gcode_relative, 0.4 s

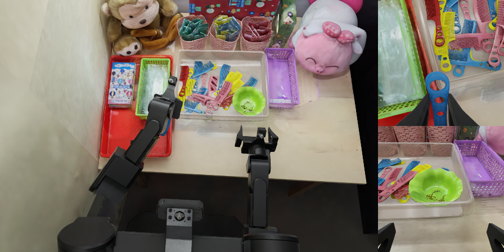R 446 -245 112, 94 -3 -34, -3 -100 0, 99. L 522 66 150, 51 -13 -85, -26 -97 -1, 20. Camera 23 -27 1218, 36 2 -93, 4 -100 -1

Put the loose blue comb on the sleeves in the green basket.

T2 G91 G1 X47.1 Y35.0 Z-2.6 A0.2 B1.5 C7.3 S17.8
